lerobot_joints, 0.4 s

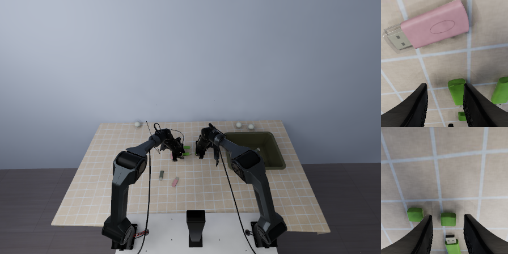R joints 28 130 -99 13 55 114, 407 -34 26, 7 23 -97, -100 4 -6, 33. L joints -19 125 -88 -28 52 -88, 390 62 23, -2 -37 -93, 99 -12 3, 33. Camera -70 9 866, 62 0 -78, -1 -100 -1
{"right_j1.pos": 28.2, "right_j2.pos": 130.4, "right_j3.pos": -98.7, "right_j4.pos": 13.3, "right_j5.pos": 54.6, "right_j6.pos": 113.9, "right_grip.pos": 33, "left_j1.pos": -19.1, "left_j2.pos": 125.3, "left_j3.pos": -88.2, "left_j4.pos": -27.9, "left_j5.pos": 51.9, "left_j6.pos": -88.0, "left_grip.pos": 33}

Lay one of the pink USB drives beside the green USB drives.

{"right_j1.pos": 27.5, "right_j2.pos": 129.0, "right_j3.pos": -98.9, "right_j4.pos": 13.6, "right_j5.pos": 57.4, "right_j6.pos": 113.1, "right_grip.pos": 34, "left_j1.pos": -21.4, "left_j2.pos": 115.1, "left_j3.pos": -77.6, "left_j4.pos": -24.6, "left_j5.pos": 46.1, "left_j6.pos": -71.1, "left_grip.pos": 34}
